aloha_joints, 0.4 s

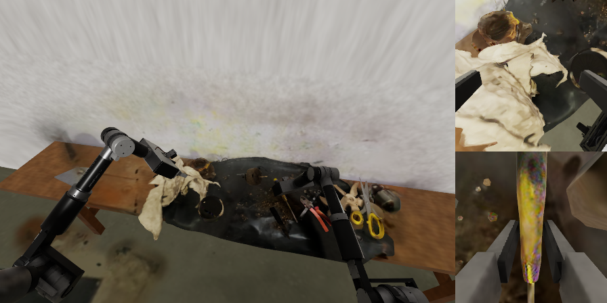R joints 125 -90 -90 -65 5 77 -14, 698 -272 20, 38 9 -92, 23 -97 0, 19. L joints -118 -83 123 -104 -29 90 8, 671 189 222, 35 -42 -84, -77 -63 0, 82. Torso joints 416. Base. Camera 143 1 804, 73 -1 -68, -1 -100 0
[-2.058, -1.453, 2.148, -1.811, -0.506, 1.563, 0.143, 1.00, 2.177, -1.574, -1.568, -1.133, 0.092, 1.344, -0.240, 0.23, 0.416, 0.000, 0.000, 0.000]

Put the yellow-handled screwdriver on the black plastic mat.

[-2.058, -1.453, 2.148, -1.811, -0.506, 1.563, 0.143, 1.00, 2.186, -1.575, -1.568, -1.171, 0.089, 1.396, -0.240, 0.13, 0.416, 0.000, 0.000, 0.000]
